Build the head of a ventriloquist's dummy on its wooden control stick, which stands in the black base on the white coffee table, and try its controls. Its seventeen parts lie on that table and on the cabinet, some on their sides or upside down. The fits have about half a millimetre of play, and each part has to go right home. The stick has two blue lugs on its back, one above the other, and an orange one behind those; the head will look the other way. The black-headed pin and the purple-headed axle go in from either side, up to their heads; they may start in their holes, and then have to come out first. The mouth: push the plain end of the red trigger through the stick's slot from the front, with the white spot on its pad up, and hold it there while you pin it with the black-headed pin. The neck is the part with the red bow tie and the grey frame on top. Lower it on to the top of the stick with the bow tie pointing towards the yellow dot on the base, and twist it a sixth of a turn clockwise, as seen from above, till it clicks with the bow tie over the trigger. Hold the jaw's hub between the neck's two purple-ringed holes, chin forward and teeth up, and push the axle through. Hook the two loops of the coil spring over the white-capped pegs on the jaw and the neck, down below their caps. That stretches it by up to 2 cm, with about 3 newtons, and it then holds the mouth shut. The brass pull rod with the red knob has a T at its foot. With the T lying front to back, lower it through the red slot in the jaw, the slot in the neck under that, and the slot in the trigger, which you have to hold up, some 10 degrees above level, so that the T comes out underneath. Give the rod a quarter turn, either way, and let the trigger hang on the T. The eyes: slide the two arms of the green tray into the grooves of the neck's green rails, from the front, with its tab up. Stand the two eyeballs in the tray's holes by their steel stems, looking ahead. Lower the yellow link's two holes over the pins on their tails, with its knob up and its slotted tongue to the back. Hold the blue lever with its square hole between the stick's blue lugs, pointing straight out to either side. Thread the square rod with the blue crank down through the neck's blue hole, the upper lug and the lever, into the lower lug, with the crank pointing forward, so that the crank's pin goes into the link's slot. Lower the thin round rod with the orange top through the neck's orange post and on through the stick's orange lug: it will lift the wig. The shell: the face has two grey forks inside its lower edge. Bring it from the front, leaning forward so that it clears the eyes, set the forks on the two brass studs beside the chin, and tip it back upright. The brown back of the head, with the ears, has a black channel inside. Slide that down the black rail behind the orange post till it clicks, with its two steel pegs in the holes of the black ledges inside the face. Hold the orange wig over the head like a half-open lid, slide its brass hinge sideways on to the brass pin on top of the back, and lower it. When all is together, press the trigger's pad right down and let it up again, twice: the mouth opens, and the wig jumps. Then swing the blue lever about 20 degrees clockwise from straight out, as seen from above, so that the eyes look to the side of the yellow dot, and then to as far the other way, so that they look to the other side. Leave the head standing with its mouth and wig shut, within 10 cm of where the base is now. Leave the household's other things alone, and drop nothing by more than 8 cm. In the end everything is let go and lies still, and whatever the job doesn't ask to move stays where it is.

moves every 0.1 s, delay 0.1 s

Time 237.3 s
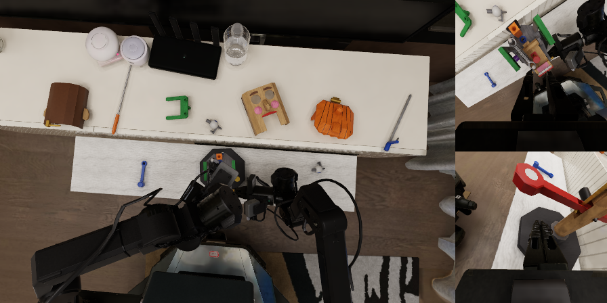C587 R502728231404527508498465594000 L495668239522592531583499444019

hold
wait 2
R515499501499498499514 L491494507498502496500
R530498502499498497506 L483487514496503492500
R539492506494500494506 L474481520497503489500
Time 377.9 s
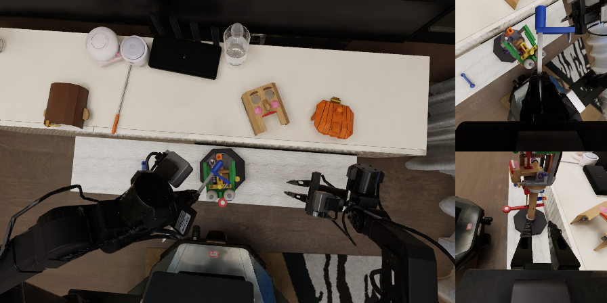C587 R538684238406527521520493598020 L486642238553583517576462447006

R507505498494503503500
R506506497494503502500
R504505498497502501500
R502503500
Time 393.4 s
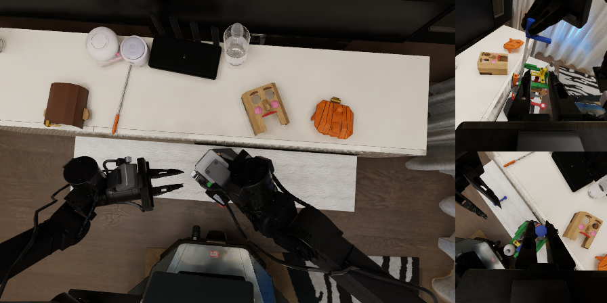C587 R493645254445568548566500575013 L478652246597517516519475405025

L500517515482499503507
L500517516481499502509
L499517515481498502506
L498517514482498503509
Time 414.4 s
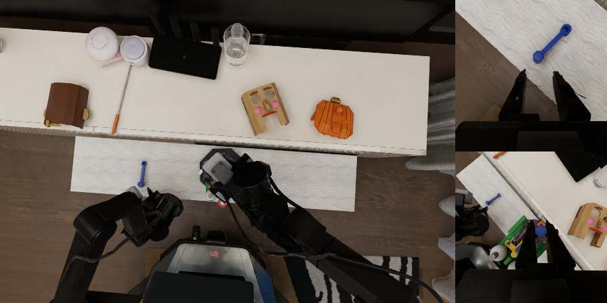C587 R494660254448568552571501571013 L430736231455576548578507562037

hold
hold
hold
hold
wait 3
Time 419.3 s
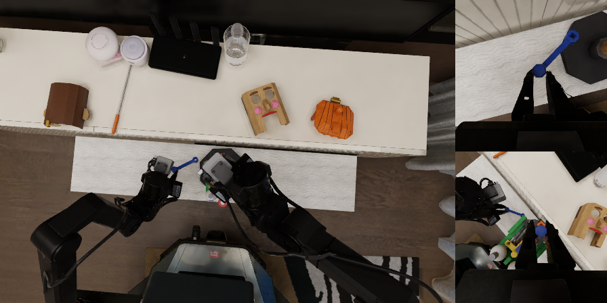C587 R494660254448568552571501571013 L460723249524583551593496463018

L519475508508517496490
L519475508508517496490
L517475506509517497490
L517474507510516497490
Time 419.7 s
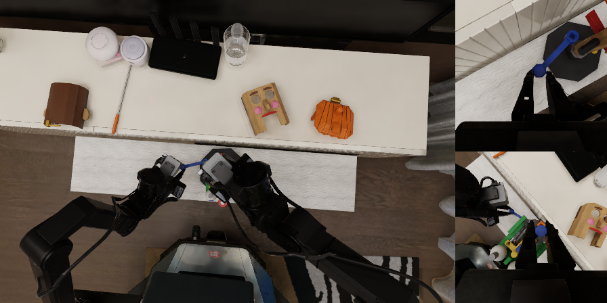C587 R494660254448568552571501571013 L466716251539577550582496443018

L513477505508512497490
L511481505507510497490
L507487503504506498490
L503492502
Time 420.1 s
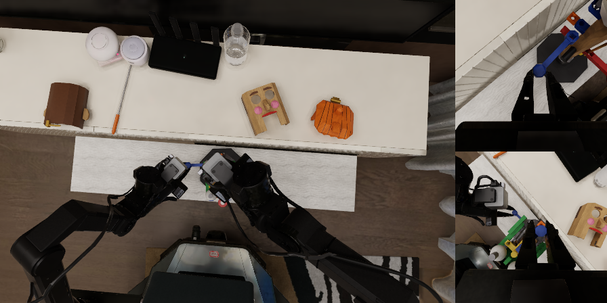C587 R494660254448568552571501571013 L471710252550571549571499429018

L501495502
L501495501
L501495501
L501496501
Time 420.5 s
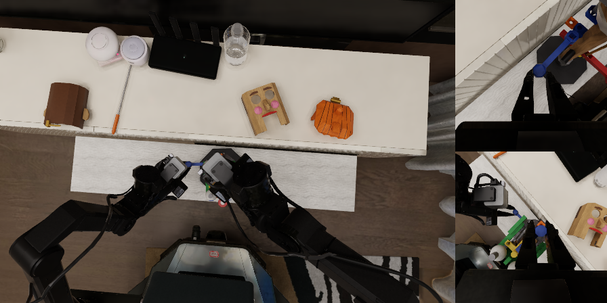C587 R494660254448568552571501571013 L471709253550571550571499429018

L501497500
L501498500
hold
hold
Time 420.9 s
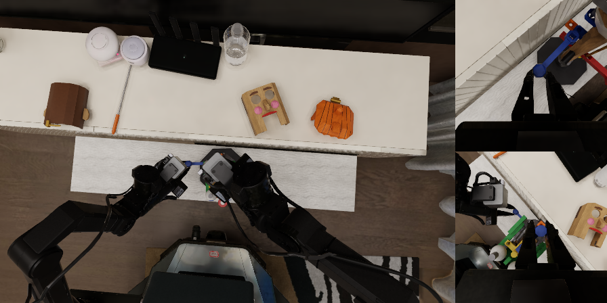C587 R494660254448568552571501571013 L471708253550570550571499429018

hold
hold
L505501499
L509501498
L512501498
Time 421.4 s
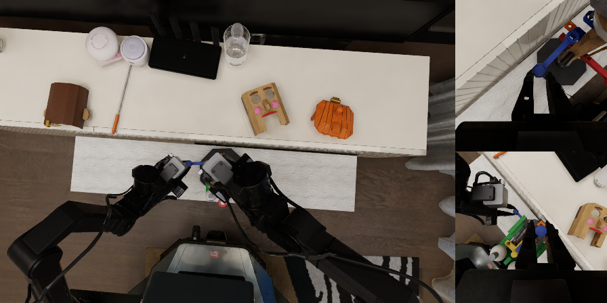C587 R494660254448568552571501571013 L473707253551570550570500429018

L509502498
L507503498
L507502499
L509501499
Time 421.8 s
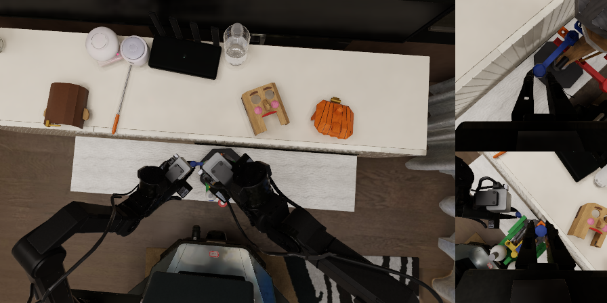C587 R494660254448568552571501571013 L475708253551570550570500429018

L509501499
L506501499
L502502499
hold
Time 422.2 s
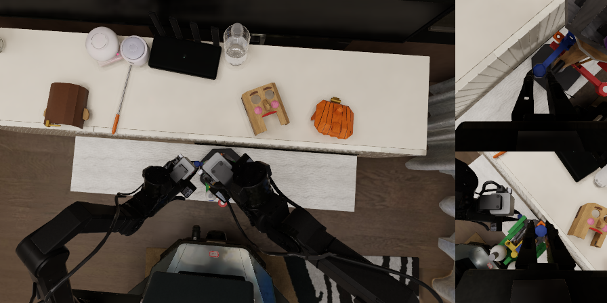C587 R494660254448568552571501571013 L478707253552569550570500428018

L501502499
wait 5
L498501502
L496502504
L495502504
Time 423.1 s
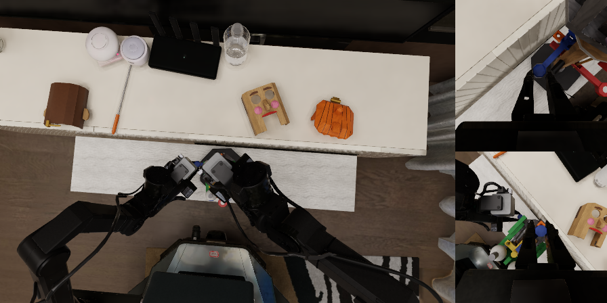C587 R494660254448568552571501571013 L478708253551570550570500429018

L496502503
L498501501
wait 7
L501499499
L502498498
L503498498
L502498499
L502499499
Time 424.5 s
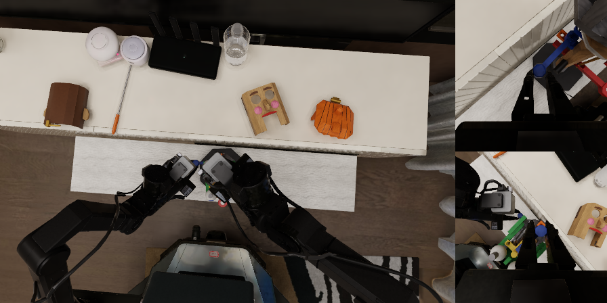C587 R494660254448568552571501571013 L477708253551570550571499429018

L501499499
hold
hold
L502500499
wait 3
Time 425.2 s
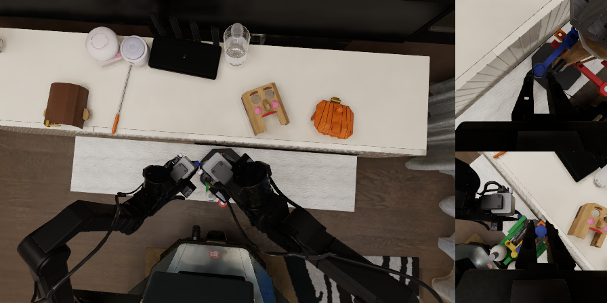C587 R494660254448568552571501571013 L477708253551570550570499429018

hold
L499499500500499500490
L498499501500498500490
hold
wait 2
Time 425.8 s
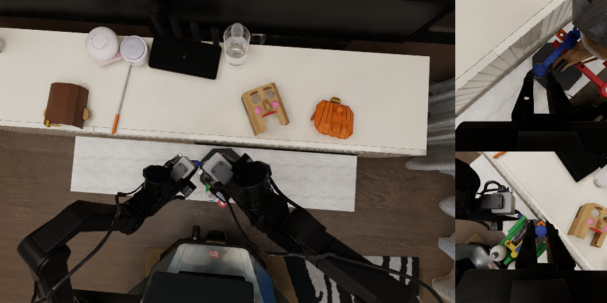C587 R494660254448568552571501571013 L477709253550570550571500430018

hold
R500500500500500500509
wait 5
R499503500500499500500
R498506501500497500500
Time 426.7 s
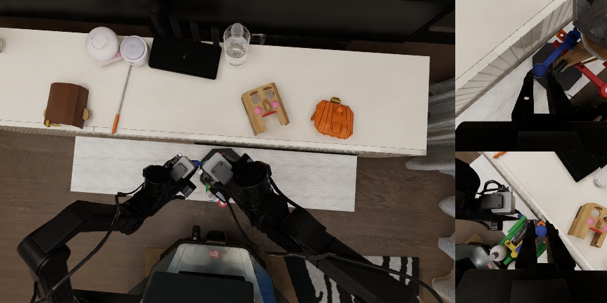C587 R494660254448568552571500571013 L477708253550570550571499430018

R498505501
R499506500
R500507500
R500508500
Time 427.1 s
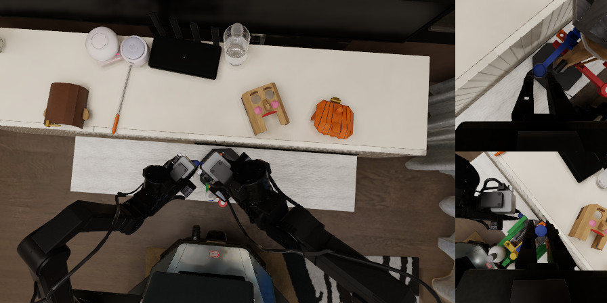C587 R494662255447568550569501572013 L477708253550570550571499430018

R500509500
R500507500 L499501498499498500490
R500506500 L499502497499496500490
R500505500 L500501496500497500490
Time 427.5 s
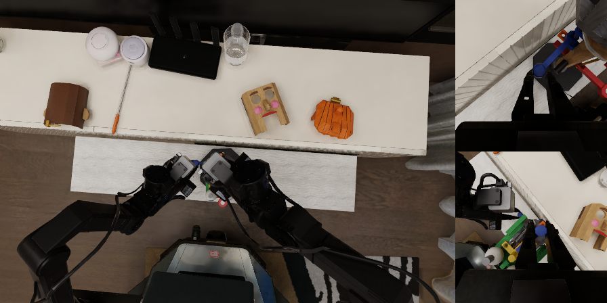C587 R494664255447568550569501572013 L476709253549571551573499432018

R500505500 L501501496500498500490
R501506500 L501501497
R501507499 L501500497
R501508499 L500500499
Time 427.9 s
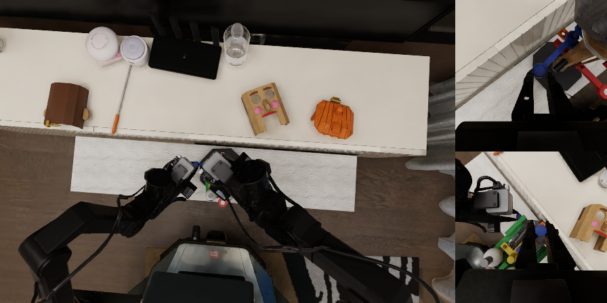C587 R494665255446567551569501572013 L477709252547571552575499434018

R500508499 L500500502501502500490
R500509499 L501499504501504500490
R501510499 L501499505501504500490
R501512498 L500499506500504500490
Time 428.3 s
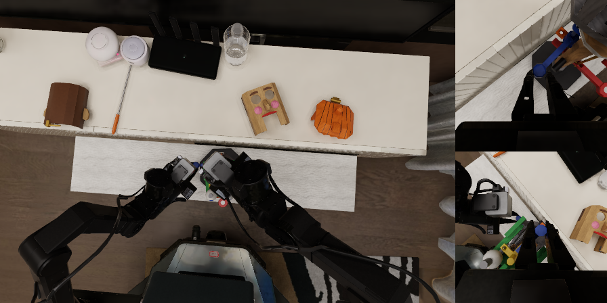C587 R493665255445566552569501572013 L477709252549571551573499432018

R501513498 L500499507500504500490
R502514498498500497500 L499500507501504500490
R502515498498500497500 L499500506501503500490
R502515497498500497500 L498501504
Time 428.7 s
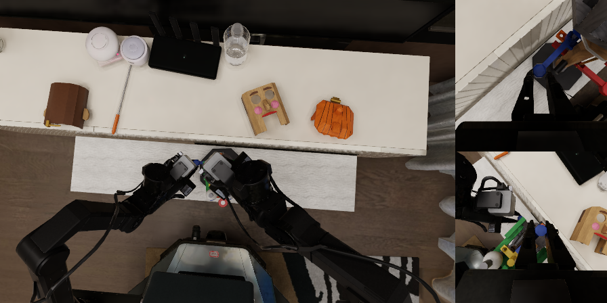C587 R493665256445565552569501572013 L477708254552570548569499428018

R502515497497499497500 L497501502
R502515497497499497500 L498500500
R502515497497500497500 L499500497500498500490
R502515497497500496500 L500501496500497500490
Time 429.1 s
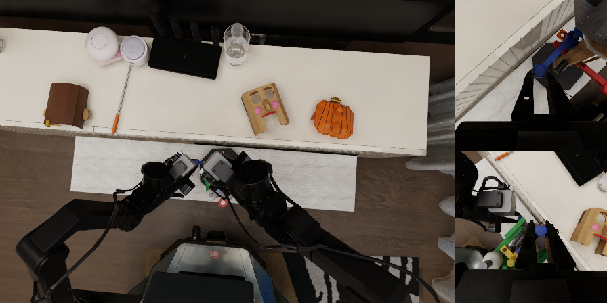C587 R493665256444564552569501572013 L477709254552571548569499427018

R502515497497500496500 L501501496500496500490
R502515497497500496500 L501501497
R502515497497500496500 L501501499
R502514497497500496500
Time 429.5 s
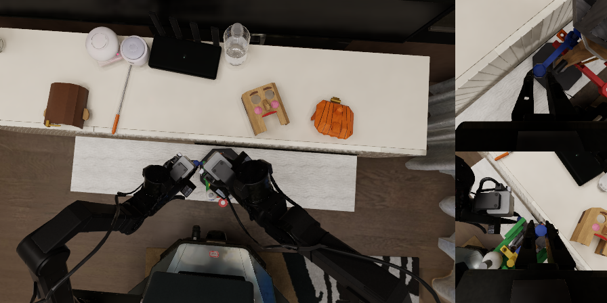C587 R493665256444564552569501572013 L477708253550570550572499430018

R502515497497500496500
R502515497497500497500
R502514497498500497500
R502515497498500496500
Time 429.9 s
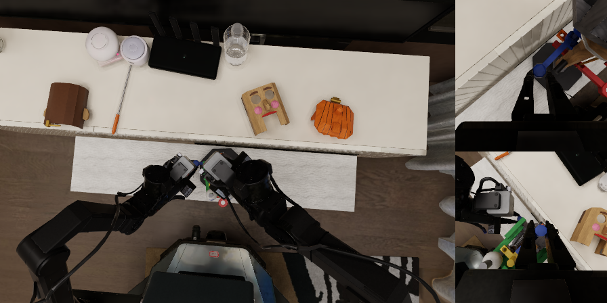C587 R493665256444564552569501572013 L477708253550570550572499430018

R502514496497500496500
R502514496497500496500
R503514496497500497500 L500500498500498500490
R504514495498501497500 L500500495500495500490
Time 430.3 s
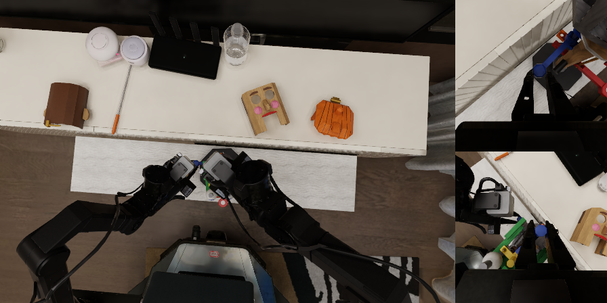C587 R493665256444564553569501572013 L477708253550570551572499430018

R503517495498501497500 L501500495500495500490
R503519496497500496500 L502500496500496500490
R504520496496500496500 L502500498
R504521496496500495500 L503500500
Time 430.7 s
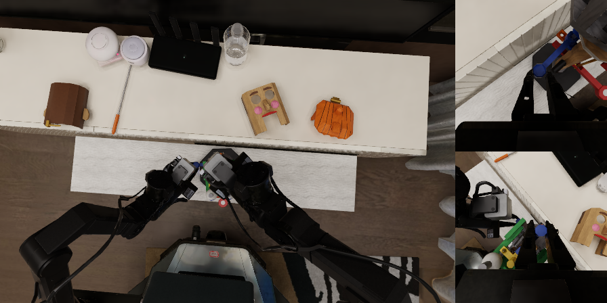C587 R493665256444563554569501572013 L477708252547570554576499435018

R504522496496500495500 L501500503500501500490
R504523495496500495500 L499500504500503500490
R504523495496500495500 L498500505
R504524495496500495500 L497500506500503501490
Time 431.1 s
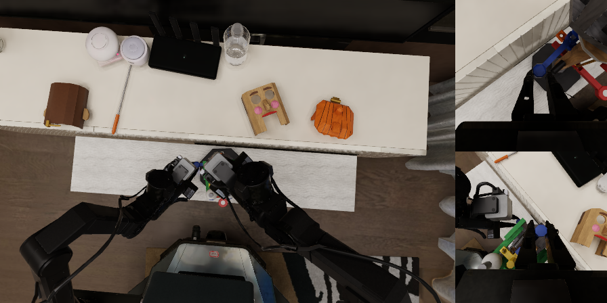C587 R493665256444562554570501572013 L477708252548570553575499434018

R504525495496500495500 L497500506500505501490
R504526494495500495500 L496500507500505501490
R504528494495500494500 L495500506500505501490
R504526495495500494500 L495499505500504500490
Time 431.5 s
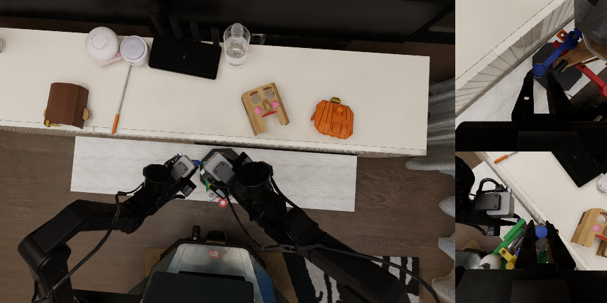C587 R493669255445564553570501572013 L477709254551571549569499428018

R502517496497499497500 L495499504500503500490
R503515496497499497500 L497499501
R503515496497500497500 L499500498
R503515496497500496500 L500501497
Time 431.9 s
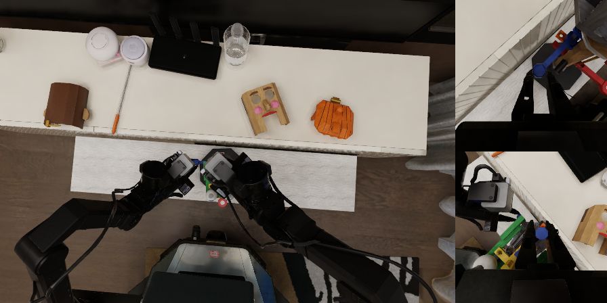C587 R493670256444564553570501572013 L477708254554570547567498426018

R503515496497500496500 L501502496500497501490
R503515496497500496500 L500502496499495501490
R503515496497500496500 L500501496500495500490
R503515496497500496500 L500500498500497500490
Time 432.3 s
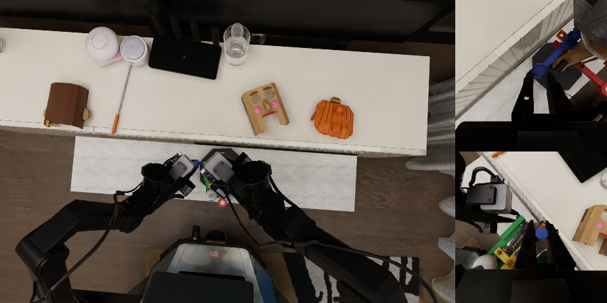C587 R493670256444564553570501572013 L477708254551570549570499429018

R503515495497500496500
R503515496497500496500
R503515496497500496500
R503515495497500496500 L499501499
R503515495497500496500 L500501499
R503515495497500496500
R503515496497500496500
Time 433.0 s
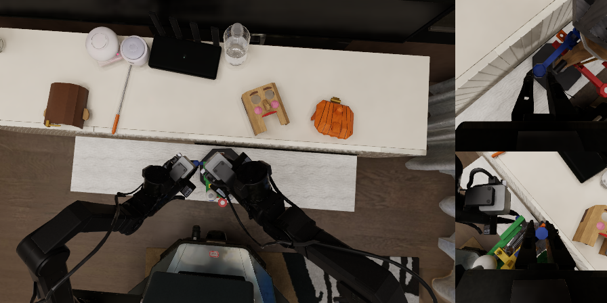C587 R493670256444564553570501572013 L477708253550570551572499430018

R501506498499500498490
R499498499500500500490
R499499499500500500514
R500500499500500500509
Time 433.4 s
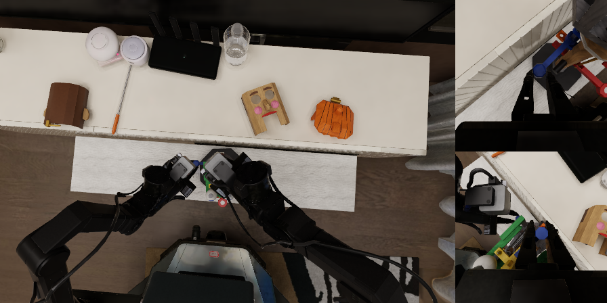C587 R493670256444564553570501572013 L477708253550570551572499430018

R501501500500500500506
hold
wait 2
R505497495499500499500
R509493491
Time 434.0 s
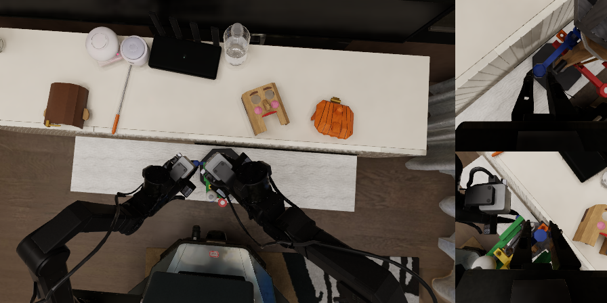C587 R493670255444564553570501572021 L477708253550570551572499430018

R514485486
R519479483
R514483488
R507489496
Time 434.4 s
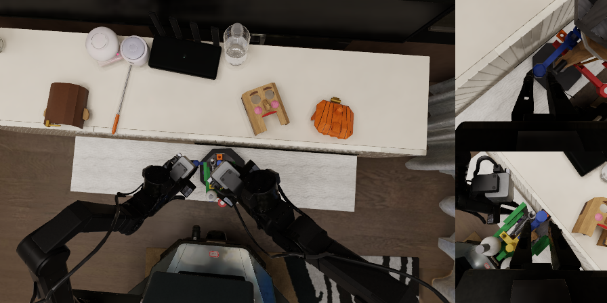C587 R498666250445566552569501572021 L477708253550570551572499430018

R502495500
hold
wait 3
L500500500500500500514
L499500500500500500510
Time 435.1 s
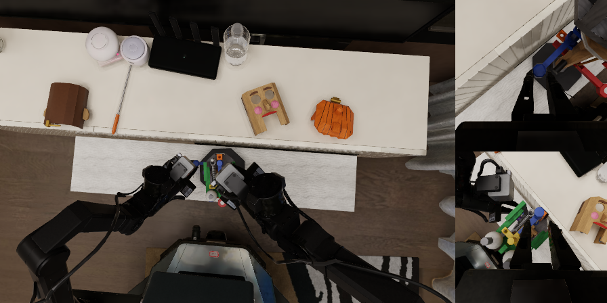C587 R499664250445565553570501572021 L477708253550570551572499430019

L496494496500500500508
L492488493
L486480488
L481474486
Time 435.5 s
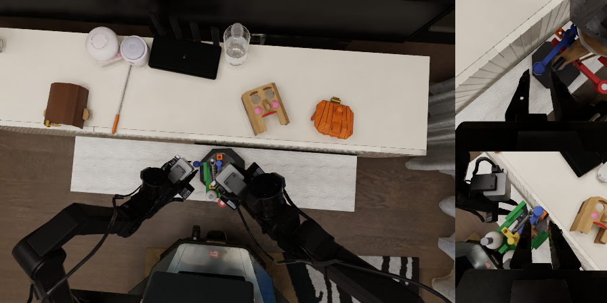C587 R499664250445565553570501572021 L475706251550570550571499430028

L475486500497496503500
L471499515494493506500
L469507527493491507500
L478504522496494504500
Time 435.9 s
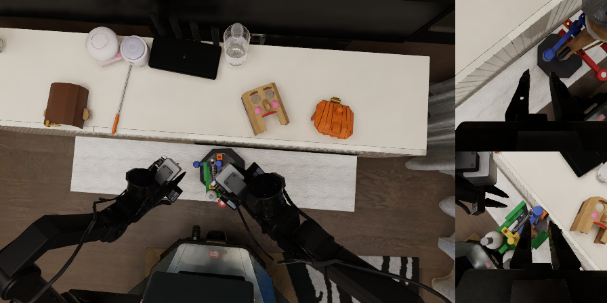C587 R499664250445565553570501572021 L465703252542577548576499435028

L478504521496494504500
L473508521494493505500
L468509525493491505500
L476506520495493504500
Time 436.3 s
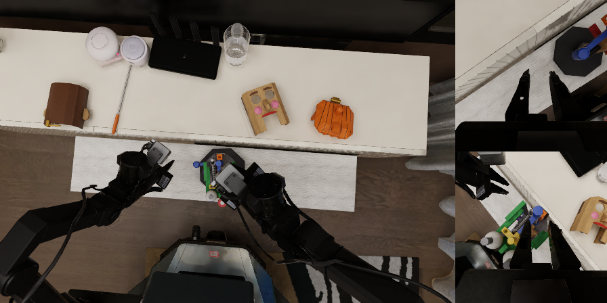C587 R499664250445565553570501572021 L455706260534583545581499442028

L475505517495493504500
L471504518493492504500
L464504522493491505500
L473502518496493503500
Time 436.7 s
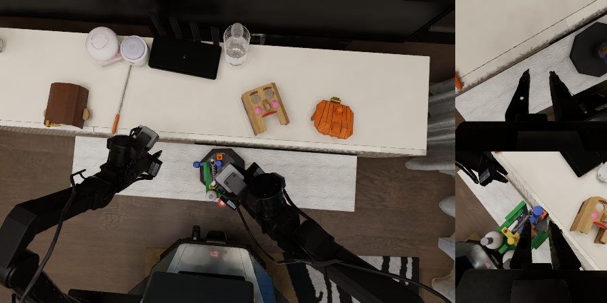C587 R499664250445565553570501572021 L447707266526587541586499448028

L473501514495493503500
L468501512493492503500
L461500516493490504500
L470499513496492503500
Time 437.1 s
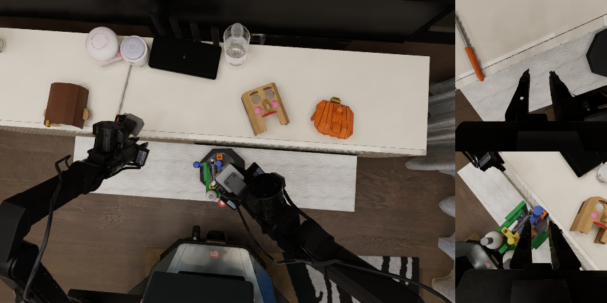C587 R499664250445565553570501572021 L436708271518592535590499457028

L471497510496493502500
L469496507494492502500
L466496509494491503500
L472496509496493503500
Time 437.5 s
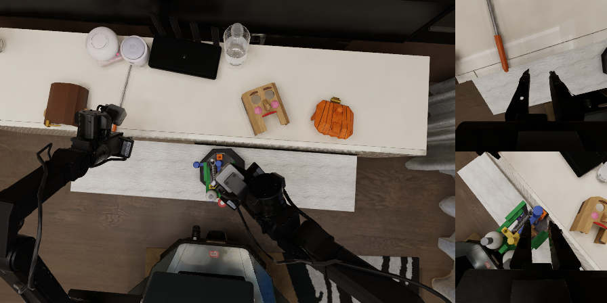C587 R499664250445565553570501572021 L425707274511595530594499466028

L483498505497496501500
L485498503498496501500
L485498502498496501500
L485497502498496501500
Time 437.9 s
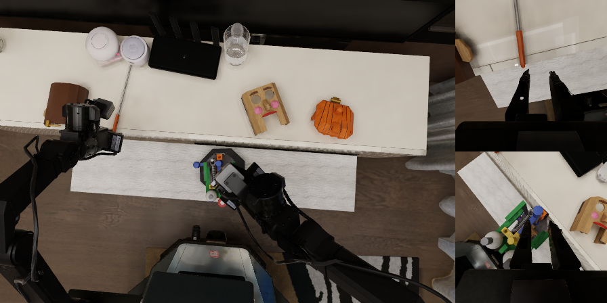C587 R499664250445565553570501572021 L418706276508596527596500471028

L488498502498496501500
L490498501498497501500
L490498501499497500500
L489498501499497500500
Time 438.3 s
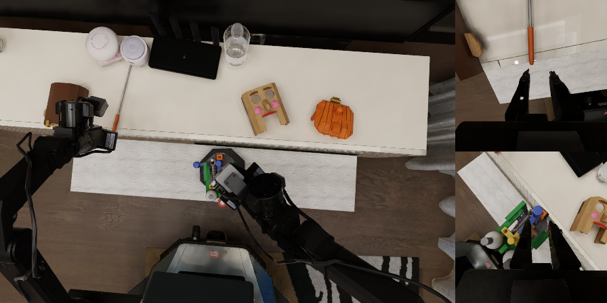C587 R499664250445565553570501572021 L414706276506597524597500475028

L489498501499497501500
L493499501
L496499501
L497500500
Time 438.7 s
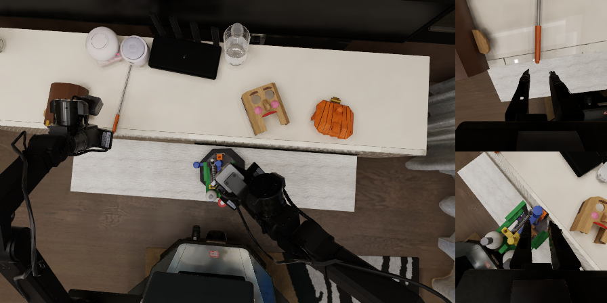C587 R499664250445565553570501572021 L412705276505597524597501477028

L497500500
L497500500
L497500500
hold
